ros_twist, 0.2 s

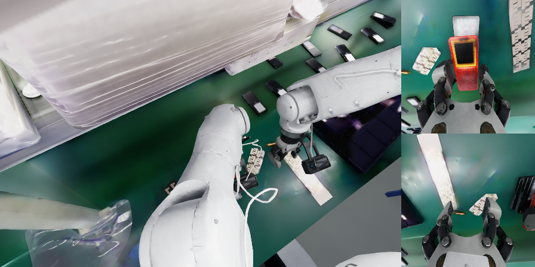R 305 -243 105, -37 6 -93, 18 98 -1, 71. L 379 -51 81, -27 5 -96, 19 98 0, 54. Camera 280 119 768, 36 -23 -91, -52 -86 1

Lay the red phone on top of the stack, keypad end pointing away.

right_twist: {linear: {x: 0.000, y: 0.000, z: 0.000}, angular: {x: 0.00, y: 0.00, z: 0.00}}
right_gripper: {position: 0.072}
left_twist: {linear: {x: 0.002, y: 0.000, z: -0.008}, angular: {x: -0.01, y: 0.00, z: -0.31}}
left_gripper: {position: 0.015}
